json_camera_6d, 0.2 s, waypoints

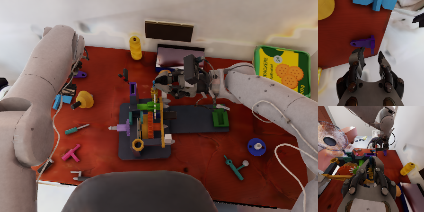R -7 -65 690, -100 0 4, 1 -93 37, 6. L -343 -145 889, -32 10 94, -94 -14 -31, 36. Camera 852, 0 -37 -93
{"right": {"position": [-0.007, -0.065, 0.690], "rotation": [-0.036, -0.368, -0.929, 0.014, -0.930, 0.368], "gripper": 0.006}, "left": {"position": [-0.343, -0.145, 0.889], "rotation": [-0.103, 0.985, -0.140, -0.941, -0.142, -0.306], "gripper": 0.036}}

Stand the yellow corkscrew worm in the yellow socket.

{"right": {"position": [-0.007, -0.065, 0.690], "rotation": [-0.041, -0.372, -0.927, 0.013, -0.928, 0.372], "gripper": 0.025}, "left": {"position": [-0.352, -0.143, 0.909], "rotation": [-0.106, 0.985, -0.139, -0.943, -0.143, -0.301], "gripper": 0.036}}
